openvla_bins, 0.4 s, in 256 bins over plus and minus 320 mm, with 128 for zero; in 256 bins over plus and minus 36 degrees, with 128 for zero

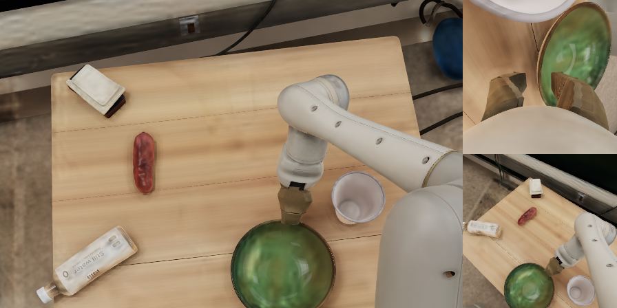R 117 122 1304, -8 81 57, -12 56 -82, 56. Camera 1334, 0 -35 -94

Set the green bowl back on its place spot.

127 135 133 128 128 128 86
